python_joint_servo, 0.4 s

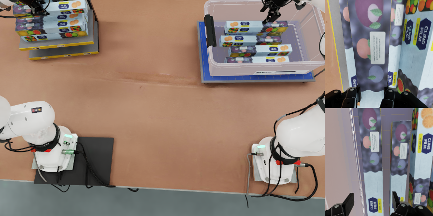R joints -3 22 5 -103 12 126 81, 652 -473 198, 2 19 -98, -100 -6 -3, 69. L joints 17 -4 -8 -130 -20 138 -76, 570 586 274, 28 -17 -94, 95 18 25, 37. Camera -196 -1 1142, 33 1 -94, 5 -100 0
right.servo_j([-0.061, 0.380, 0.082, -1.793, 0.212, 2.197, 1.406])
right.gripper.move(0.069)
left.servo_j([0.289, -0.076, -0.139, -2.264, -0.343, 2.416, -1.329])
left.gripper.move(0.037)

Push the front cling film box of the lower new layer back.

right.servo_j([-0.079, 0.432, 0.086, -1.791, 0.239, 2.245, 1.360])
left.servo_j([0.311, -0.004, -0.109, -2.213, -0.369, 2.413, -1.232])
left.gripper.move(0.000)
